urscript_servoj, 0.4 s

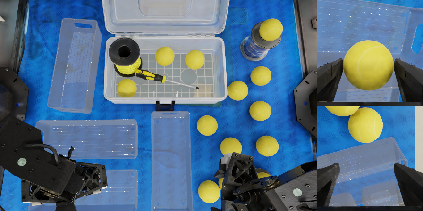R joints 33 6 19 0 53 -136, -214 -120 124, -11 19 -98, -97 19 15, 61. L joints -28 5 23 -18 71 58, -203 206 113, -19 25 -95, -15 95 28, 53. Camera -137 10 678, 20 0 -98, 1 -100 0
servoj([0.5712, 0.1003, 0.3239, 0.0004, 0.9253, -2.3724]) # right
rq_move(5) # right
servoj([-0.4868, 0.0807, 0.3929, -0.3102, 1.2433, 1.0192]) # left
rq_move(39) # left

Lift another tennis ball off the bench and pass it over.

servoj([0.5968, 0.1931, 0.3008, 0.0053, 0.9506, -2.5212]) # right
rq_move(0) # right
servoj([-0.5565, 0.1470, 0.3944, -0.3294, 1.2996, 1.1377]) # left
rq_move(63) # left
